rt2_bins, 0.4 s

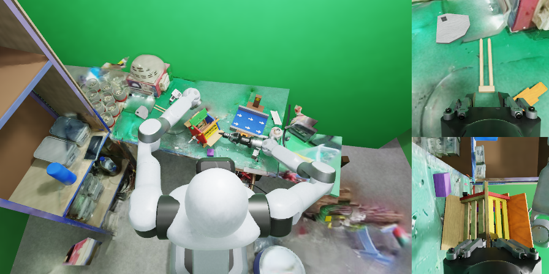R 518 -75 95, 33 94 0, 0 0 100, 6. L 710 213 32, 27 44 -86, 86 -51 0, 42. Camera -128 30 1247, 48 -2 -88, -2 -100 1

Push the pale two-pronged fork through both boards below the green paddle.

0 128 128 128 128 128 128 255 132 133 119 129 127 130 132
